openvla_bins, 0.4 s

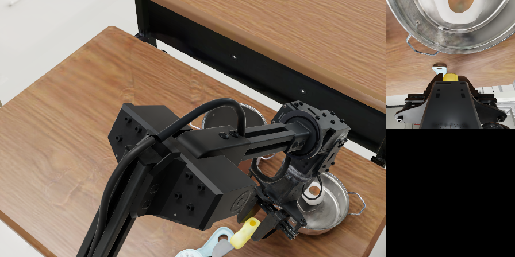R 79 123 621, -47 77 44, 58 64 -50, 22. Camera 613, 0 -62 -78

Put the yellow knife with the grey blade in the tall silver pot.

126 87 117 154 155 105 39
